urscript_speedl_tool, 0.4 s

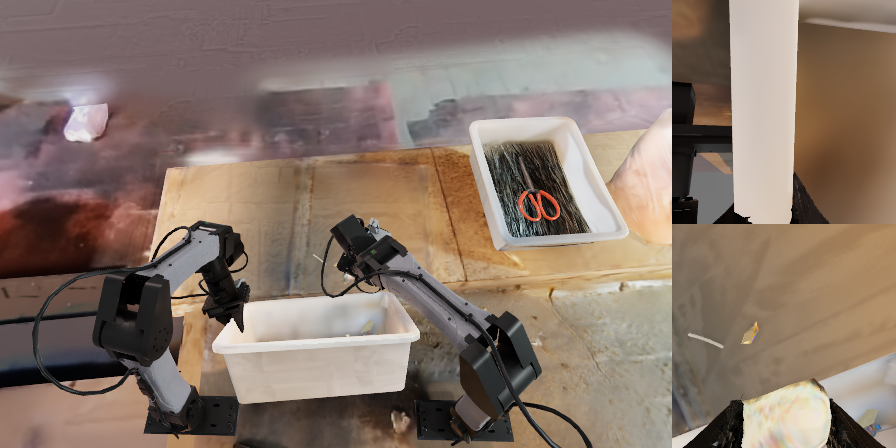R 35 811 313, -10 94 33, 89 23 -39, 44. L -252 848 170, 22 73 -65, 97 -7 25, 12. Camera 922, -2 88 47, 100 2 0

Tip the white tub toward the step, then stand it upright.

speedl(in_tool([0.000, -0.001, -0.001, 0.00, 0.00, -0.01]), a=5) # right
rq_move(174) # right
speedl(in_tool([0.016, -0.008, -0.008, 0.00, -0.01, 0.00]), a=5) # left
rq_move(255) # left
